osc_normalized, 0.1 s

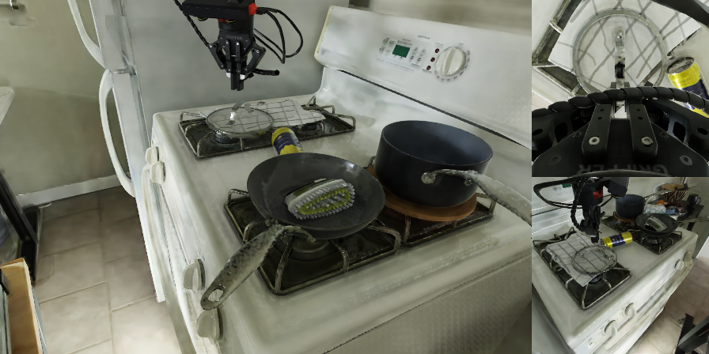R 616 256 140, 0 -1 -100, 49 -87 1, 11. Camera 234 -372 351, 51 68 -53, 81 -59 3

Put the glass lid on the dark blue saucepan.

[0.007, 0.004, -0.042, 0.001, 0.002, -0.011, 0.00]
